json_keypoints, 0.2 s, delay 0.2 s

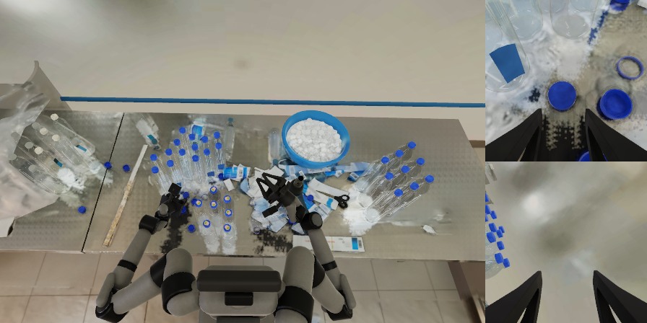R 387 -80 310, 53 77 34, -4 -38 92, 46. L 424 262 25, 67 -37 -64, -48 -88 0, 39. Camera -90 3 1229, 51 -1 -86, 1 -100 2
{"right": {"points": [323.0, -173.4, 269.2, 388.2, -68.0, 280.2, 385.3, -92.9, 340.7]}, "left": {"points": [343.9, 306.6, 101.6, 410.2, 236.3, 24.7, 438.6, 287.9, 24.5]}}

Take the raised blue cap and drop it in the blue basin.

{"right": {"points": [323.2, -173.4, 269.1, 388.2, -68.0, 280.3, 385.3, -92.9, 340.7]}, "left": {"points": [351.5, 302.3, 94.8, 418.6, 231.6, 18.7, 447.2, 283.8, 18.7]}}
